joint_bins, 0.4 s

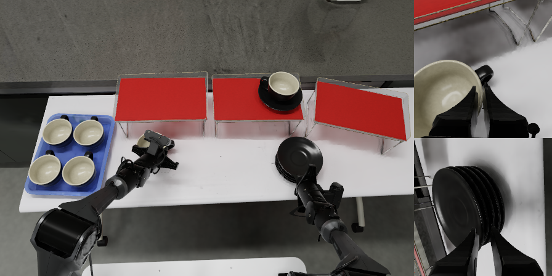R joints -10 79 -25 -1 -5 92, 311 -351 79, 69 -13 -71, -70 13 -70, 15. L joints -23 106 -56 -3 -3 5, 427 104 84, 68 -28 -68, -42 -91 -5, 6. Camera 1 0 936, 48 -5 -88, -4 -100 3

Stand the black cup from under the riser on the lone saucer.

128 137 122 136 129 121 41 128 128 128 128 128 128 0
